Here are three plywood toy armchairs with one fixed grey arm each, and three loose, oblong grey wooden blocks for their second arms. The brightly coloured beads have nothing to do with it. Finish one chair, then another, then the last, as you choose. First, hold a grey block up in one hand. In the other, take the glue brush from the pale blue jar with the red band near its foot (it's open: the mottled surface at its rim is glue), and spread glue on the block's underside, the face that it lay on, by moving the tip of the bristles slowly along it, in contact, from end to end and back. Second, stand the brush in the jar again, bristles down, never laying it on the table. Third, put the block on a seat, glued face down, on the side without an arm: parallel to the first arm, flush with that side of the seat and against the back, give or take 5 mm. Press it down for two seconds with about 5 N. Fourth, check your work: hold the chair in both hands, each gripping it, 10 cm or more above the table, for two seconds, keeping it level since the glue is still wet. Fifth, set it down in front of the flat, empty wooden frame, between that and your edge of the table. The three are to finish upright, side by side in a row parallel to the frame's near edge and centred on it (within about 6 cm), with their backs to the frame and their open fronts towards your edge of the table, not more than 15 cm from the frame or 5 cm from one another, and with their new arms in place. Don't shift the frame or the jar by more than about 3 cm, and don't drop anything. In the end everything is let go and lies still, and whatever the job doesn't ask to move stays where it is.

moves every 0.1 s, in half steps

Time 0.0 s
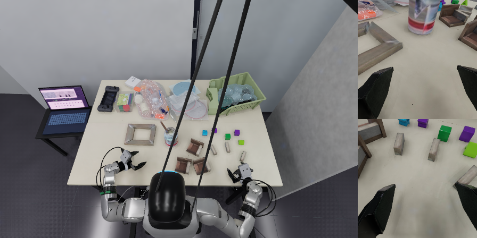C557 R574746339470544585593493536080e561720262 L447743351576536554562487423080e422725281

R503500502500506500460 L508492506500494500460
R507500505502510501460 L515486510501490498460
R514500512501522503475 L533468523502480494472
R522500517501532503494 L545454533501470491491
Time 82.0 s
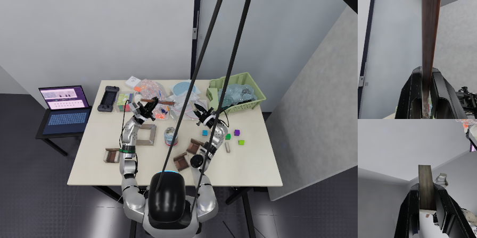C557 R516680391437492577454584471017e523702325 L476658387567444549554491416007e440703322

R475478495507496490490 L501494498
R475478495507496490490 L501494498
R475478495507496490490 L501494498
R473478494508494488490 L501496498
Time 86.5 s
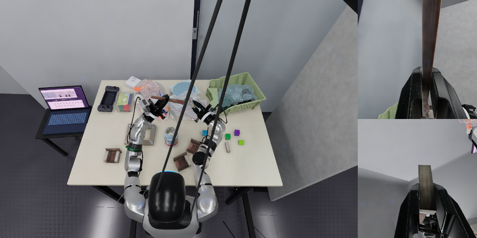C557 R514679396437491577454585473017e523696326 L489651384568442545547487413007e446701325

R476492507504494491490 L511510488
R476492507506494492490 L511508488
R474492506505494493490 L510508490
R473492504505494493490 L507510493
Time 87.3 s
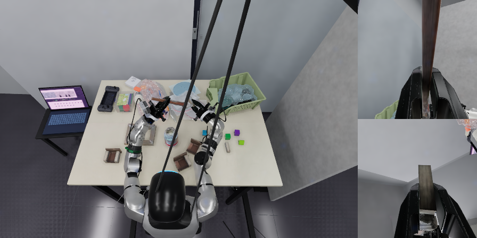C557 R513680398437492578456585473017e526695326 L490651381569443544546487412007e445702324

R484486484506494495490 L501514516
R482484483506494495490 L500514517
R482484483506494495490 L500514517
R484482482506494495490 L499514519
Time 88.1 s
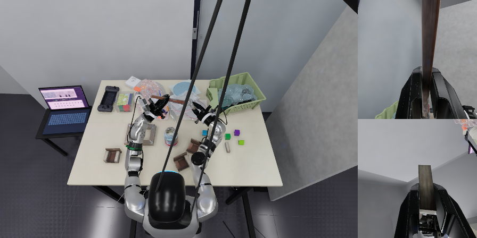C557 R514681394437494577456585471017e522696326 L489651384569442543544486411007e447700325

R487478484509496494490 L499514519
R487476484509496494490e486480500 L499514519
R487476484508496496490e486478500 L499514516
R486482485506496495490 L499516516
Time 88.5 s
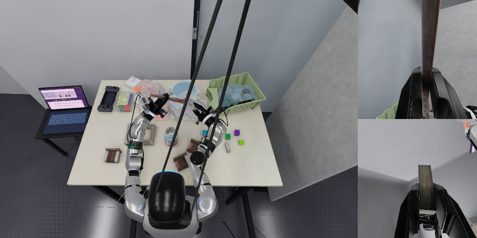C557 R515679392437492577455585472017e520694326 L488651386569442543544487411007e448698326

R486486485506494492490 L499518519497498505493
R484482484507494493490 L500514517
R484478484507496493490 L499512516
R489478485509496494490 L495512514
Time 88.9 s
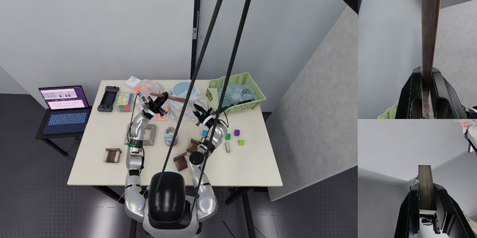C557 R515680391437493577456585471017e519694326 L488652388569442543544486411007e449696326

R489478485509496494490 L491510513
R486480488508496496490 L477502509497496505493
R486478493506496495490e493480500 L463494504495494504493
R485482494506496495490e494480501 L462496498490492508493
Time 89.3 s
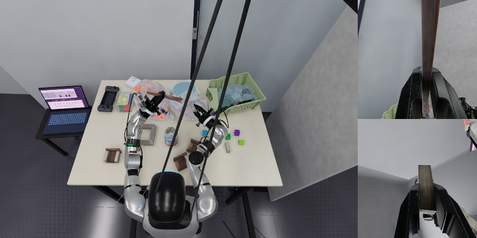C557 R516679389436491577455585472017e518693326 L484651390569444546546486413007e447694326

R488490497504496491490 L469502496486488510493
R489492498503498492490 L481520496477484513493
R487488498506498492490 L491530496473480515493
R485486497505498493490 L499536494469476517493
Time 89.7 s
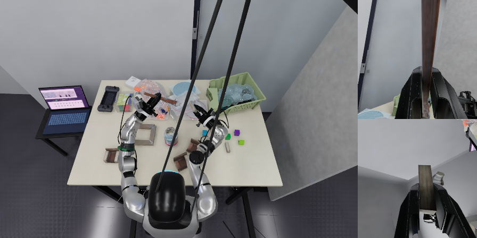C557 R516679389436492577455585472017e518692326 L479654390568455559556479420007e441697324

R485486497506496492490 L501538496469474517493
R487486498505496493490 L501542496468474519493
R487486498505496493490 L497542498469476517493
R488486497505498493490 L493530500478482511493
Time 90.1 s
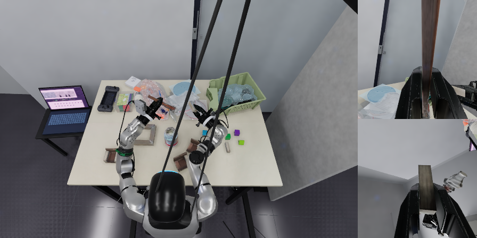C557 R515679389436492576455585472017e518692326 L481661388561477576571473435007e438699322

R489486498505498493490 L492528502482484509493
R488486497505498493490 L491526503482484509493
R485486497506496492490 L492526502482484509493
R485486497506496492490 L492522502484486509493
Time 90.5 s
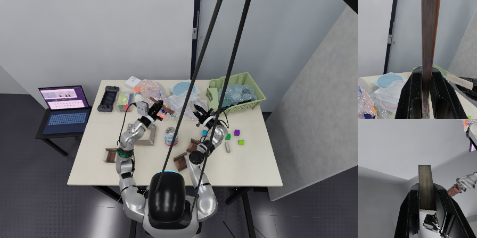C557 R516679389437492577455585472017e518692326 L480664388556488582577471443007e438698322

R485486497506496492490 L492520502485486507493
R489486498505498493490 L494520501485486507493
R489486498505498493490 L494518501485488507493
R489488498505498493490 L493512503491492503493
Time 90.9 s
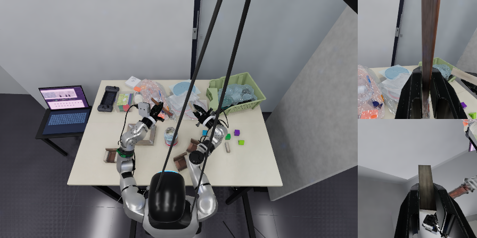C557 R515679389436492576456585472017e518692326 L480667388549498587583471452007e438697323

R489488498503498495490 L493506503
R489488498503498495490e497486501 L493504503
R489490498503498495490 L493504503
R492494497 L495504504
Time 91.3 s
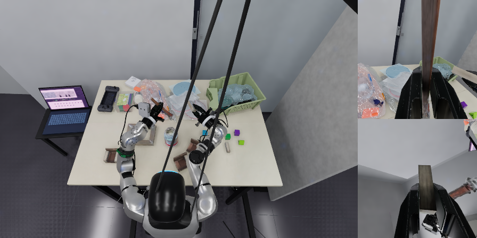C557 R514678389436492576456586473017e517690326 L480668388549499587583471453007e439697323

R496496499 L494504505
R496492499 L494504505
R494492498 L492504504
R494492498 L492504504
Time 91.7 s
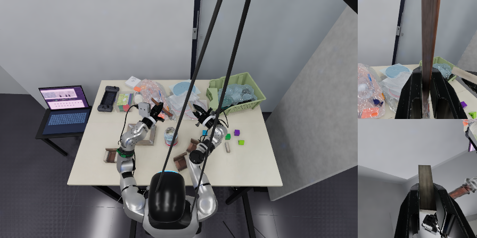C557 R515678389436492576457586473017e518690326 L480668388549499587583471453007e439697323

R494492498 L494504505
R494492498 L492504504
R494492498 L492504504
R494492498 L492504504
R494492498 L492504504
R497496498504500491490 L492510504494496501493
R501500498506502485490 L492514504492492504493
R511512498508504474490 L493528503482484509493
R520526499509508465490 L497532501475480515493
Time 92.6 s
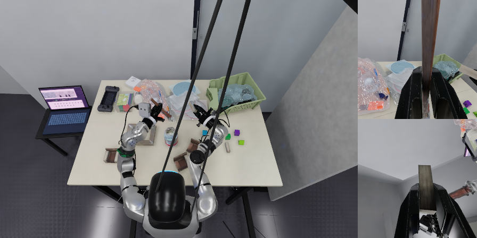C557 R516679389437495577465591476017e519691326 L479670388543506590587471461007e440696323

R524532497511508459490 L498540499470478516493
R522532496513508456490 L494546498469474517493
R524532497514510454490 L496550499473478515493
R524532497514510454490 L496548499479484513493
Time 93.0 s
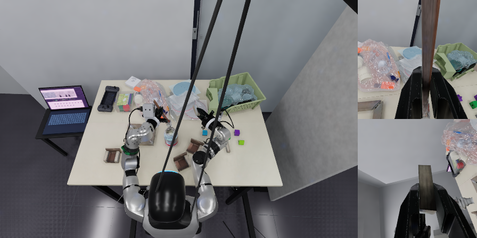C557 R521686388441506581488598484017e523695326 L479677388529524593594474477007e444695325

R526532498513510453490 L496546499487490508493
R528530498513510453490 L500546500492496504493
R527532496513510453490e524544493 L500544500
R525530495514510454490e525550488 L502540501
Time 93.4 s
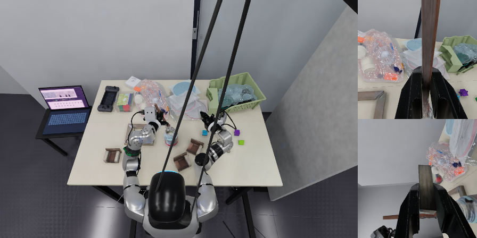C557 R526692388449515584511599489017e526699326 L478684387527530592595475481007e444698325

R521520495518508456490 L502548501
R518512495520508456490 L499556502
R519520494516508455490 L502566501
R518524491514508454490 L505572503e500560478
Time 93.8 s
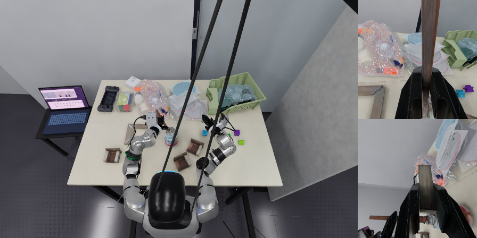C557 R530698387458520589539592498017e530708323 L479697387527530591595474481007e443707322

R512512493511506469490e522536481 L505548503
R508512491511506469490e525540478 L504548505
R503506488515504467490 L507558505
R500498490514502476490 L507548505
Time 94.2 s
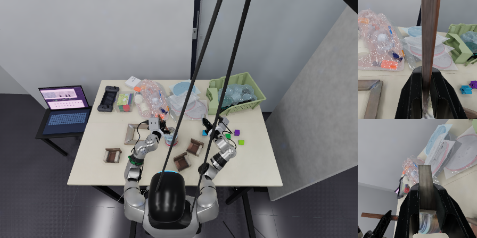C557 R532702385465523591557582501017e534715319 L480707388526531591595474481007e443715319

R503502488514502473490 L509542504
R504510483515504467490e526536469 L511550505
R497516476517504458490e530544460 L509554504
R483508472519500457490 L507536505
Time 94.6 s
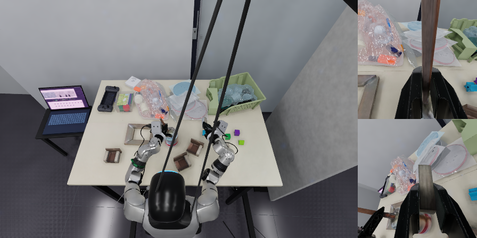C557 R533707383471525592571570503017e537720314 L481715388526530592595474481007e443719316

R469502467521492459490 L505518503503500502531
R475512466519494457490 L502510501503500502531
R473520462517494458490 L495500487502500501522
R472524459518494459490e527532446 L490494472
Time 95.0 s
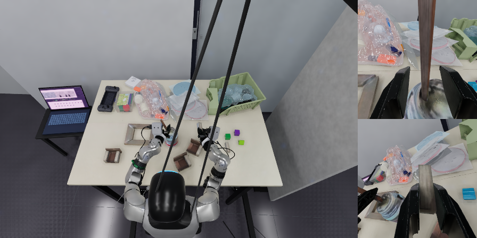C557 R527710377471524593586549514017e539726308 L482717388526529592595475481037e443720315

R471528458517490461490e532528442 L484484448
R468530459516488462490 L481480432
R474516470512492475490 L486484442
R478520468511492476490 L492490456
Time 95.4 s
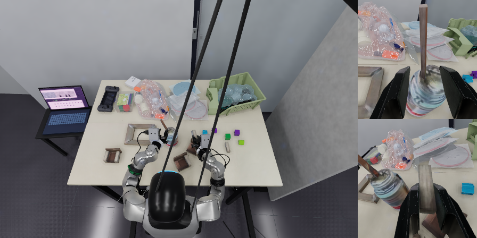C557 R520717370468525591593527525017e543730299 L479714378526528592595475481037e440723311

R474530463510492475490 L490498464
R481528468507494478490 L490502472
R476522464508494481490 L494502484
R476526457505494482490 L497504493
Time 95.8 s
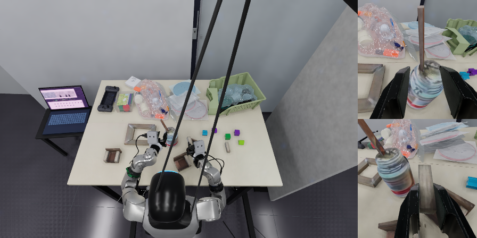C557 R513725362465529589594512533017e545733291 L478713374527528592595475480037e439724309

R478526458504494483490 L497508498
R476524457503494485490 L496508499
R474528453501496488490 L496508499
R472528449500496490490 L496508499
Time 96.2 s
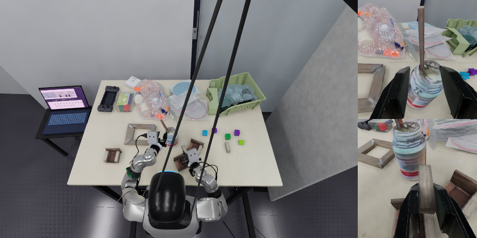C557 R506732353461534585591504541017e546734285 L478713374527528592595475480037e439724309

R475522451498498492490 L497508501
R479516459499500494490 L497508501
R485514465498502496490e505500479 L497508501
R489512473498502499490e508498484 L496508499
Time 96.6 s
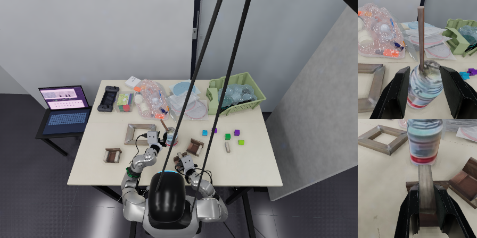C557 R501736346460538583590500543017e545735281 L478713374527528592595475480037e439724309

R491506477499502502490 L496508499
R495502482 L498506499
R501500488500504500490 L498506499
R501498491 L498506499
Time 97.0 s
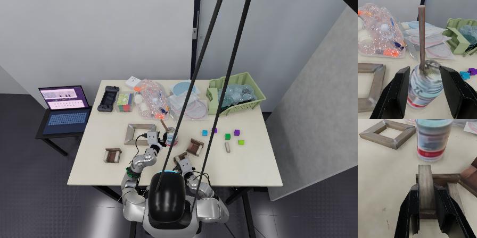C557 R499738343458540581589501545017e546735279 L478713374527528592595475480037e439724309

R503500492 L498506499
R502500489502504501490e509496494 L498506499
R501498491e511496495 L498506499
R502496494501504503490 L498504499
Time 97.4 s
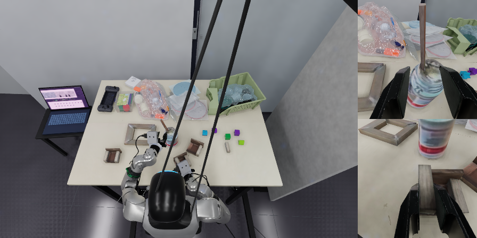C557 R498740340459541581589499545017e547734279 L478713374526528592595475481037e439724309

R504494498
R508492503
R508492503
R509492504
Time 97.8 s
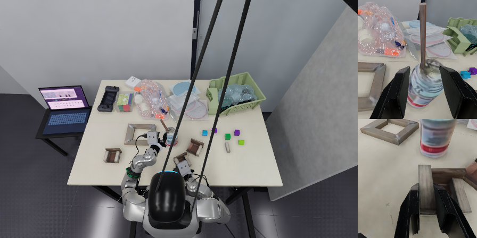C557 R497740340459542581589500546017e547734279 L478713374526528592595475481037e438724309

R509492504501506503490
R509492504501506503490
R511492505503506502490
R511490505503506502490
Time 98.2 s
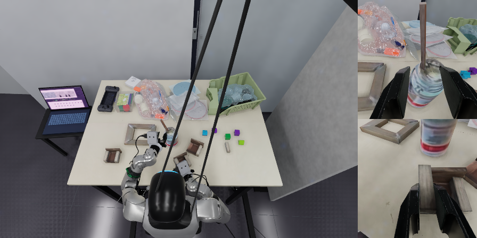C557 R497740340459542581589500546017e547734279 L478713373526529592595475481037e438724309

R509488504504506505490
R509492504502506504490
R509490504502506504490
R509492504503506502490
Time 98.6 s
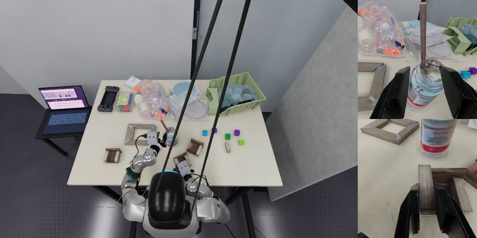C557 R497740340459542581589500546017e547734279 L478713373526529592595475481037e438724309

R509492504503506502490
R509492504503506502490
R511490505503506502490
R511490505502506504490
R515498506502508504490
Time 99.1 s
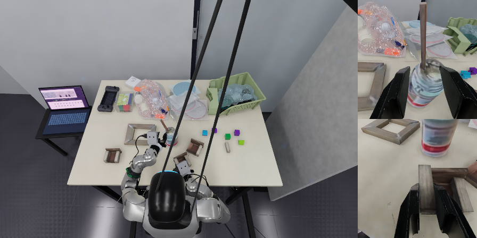C557 R497740340458542581589500546017e547734279 L477713373526529592595475481037e438724309

R517504507504512505490
R519522511505514503490
R515534513505512503490
R514524512505510503490
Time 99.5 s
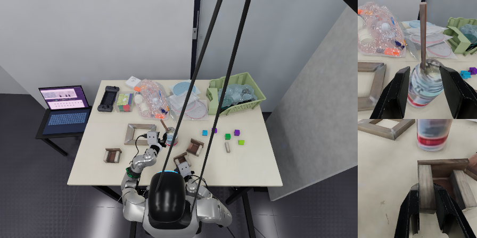C557 R498746341461542582591501542017e548734276 L477713373526529592595475481037e438724309

R509520511505508503490
R507520512505506503490
R508518510503506502490
R510514507502506501490
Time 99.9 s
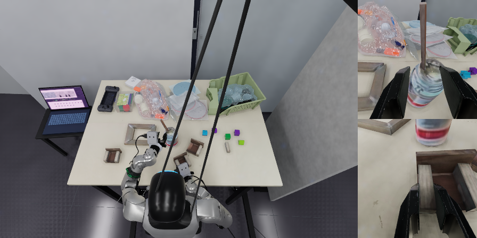C557 R498750342462541583591501541017e548733275 L477713373526529592595475481037e438724309

R511510505
R509508504500506500490
R512508501498504499490
R514514497495504497490
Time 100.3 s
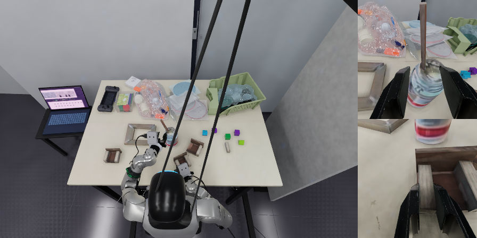C557 R498752342462541583591501541017e548734275 L477713373526529592595475481037e438724309

R512520496493504495490
R512518496493504495490
R513520495492504494490
R516522494492504494490
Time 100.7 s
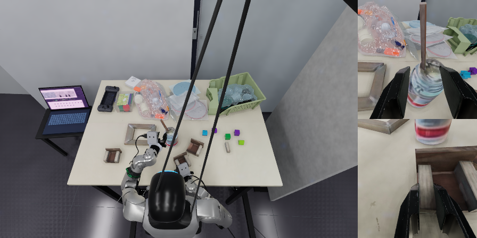C557 R498752342462541583591501541017e548734275 L477713373526529592595475481037e438724309

R516520494492504494490
R516520494492504494490
R516518494493504493490
R516520494493504493490
R516520494492506494490
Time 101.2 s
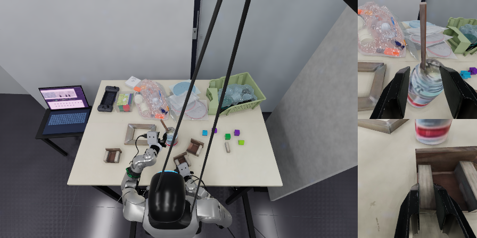C557 R498752342462541583591501541017e548734275 L477713373526529592595475481037e438724309

R516520494493506495490
R516520494493504495490
R516518494493504495490
R517520492492504494490
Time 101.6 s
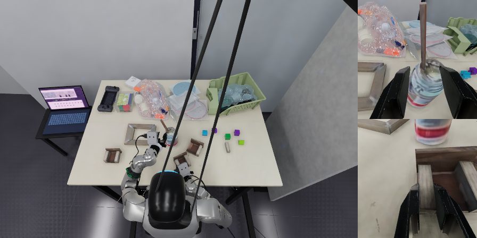C557 R498752343462541583591501541017e548734275 L477713373526529592595475481037e438724309

R517520492493504493490
R517520492493504493490
R517520492493504493490
R517520492492504494490
R517520492492504494490
R517520492493504493490
R517520492493504493490
R517520492493504493490
R517520492493504493490
R517520492493504493490
R517520492492504494490
R517520492492506494490
R517520492493504493490
R517520492493504493490
R517520492493504493490
R517520492493504493490
R517520492492504494490
R517520492492504494490
R517520492493504493490
R517520492493504493490
R517520492493504493490
R517520492493504493490
R517520492493504493490
R517520492493504493490
R514510497497506498490
R512502501500506500490
R508498503502506501490
R505494503503504502490
R508496503
R509498501
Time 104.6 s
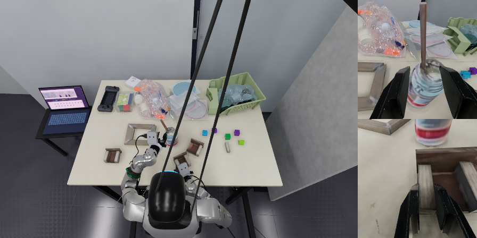C557 R497752343462540584591501541017e548734275 L477713373526529592595475481037e438724309

R507498500500504500517 L499502494501504503500
R507498500500504500517 L497504486502510504500
R511486498500504500513 L495504468504522508500
R515468496 L494504452505530511500
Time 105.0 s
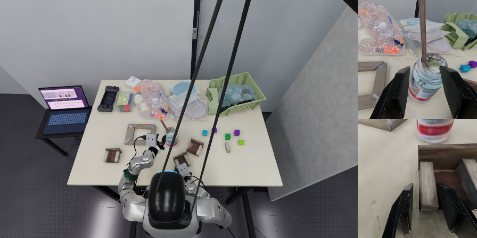C557 R497752342461541583591500542032e548734275 L476715370532529590594480473037e434724305

R517452492502498501500 L493502442508538513500
R521446490501494498500 L497500437508540513500
R519452496500486493500 L495500436510542514500
R515458503498480492500 L494498438510542514500
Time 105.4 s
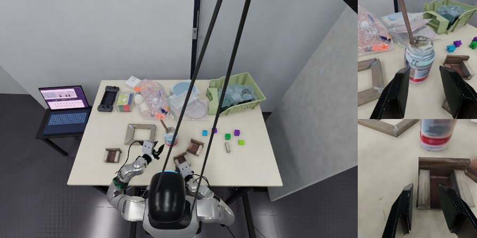C557 R499745341456543579587497549032e552731278 L475718358551531580586489450037e424722296

R516472508496474488500 L488498443511538512500
R513478509495470489500 L487496448511534512500
R513484513496468488500 L489492463512526508500
R513486516495468487500 L491488477510518507500
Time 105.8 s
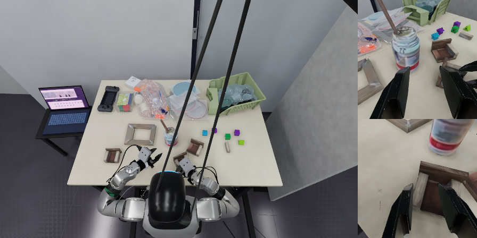C557 R500742342446549568575492565032e557727285 L474719349564532570575496434037e418718287

R514488519495468487500 L494490491508508503500
R512490518495468487500 L494492498
R511490520495468487500e525446541 L495496504
R509490518495466487500e518448541 L495498504
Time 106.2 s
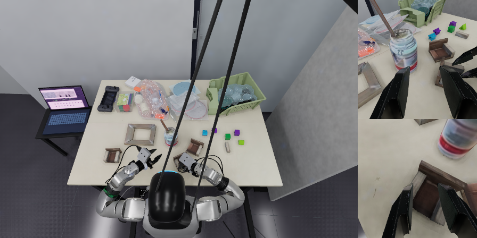C557 R501742345437560550554488583032e562717295 L474718348566531568572499430037e417717285

R509490518495464487500 L495498504e493490495
R506490519496464488500 L495498504e493488495
R510488524497464486500 L496500502
R509488523497464486500 L496500502
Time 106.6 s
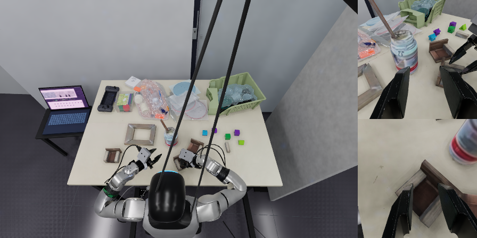C557 R501741346433568532534489593032e562709302 L474717348567530568572500430037e417716285

R510488524497464486500 L496502502
R510490524499464487500 L495502504
R510488524500464486500 L495502504
R506488523500462486500 L495502504
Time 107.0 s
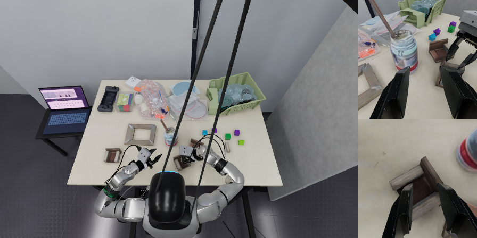C557 R502741349435575513510492599032e560704309 L474717348567531568572500430037e417716285

R506486523499462487500 L496500502
R506488523497462486500 L496500502
R507486524499462487500 L495500504
R506486523499464487500 L496500502e493488495
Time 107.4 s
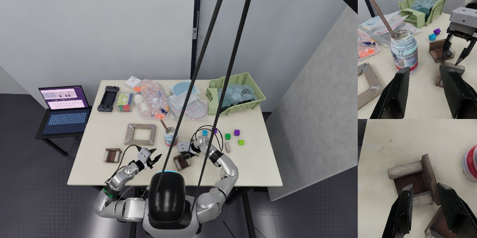C557 R503741352444582492481497598032e553700316 L474717348566531568572500430037e416716285

R506486519500476493500 L496500502e493488495
R505486518500478493500 L496500502
R502484518500472493500 L495500504
R499484519501474496500 L495502504
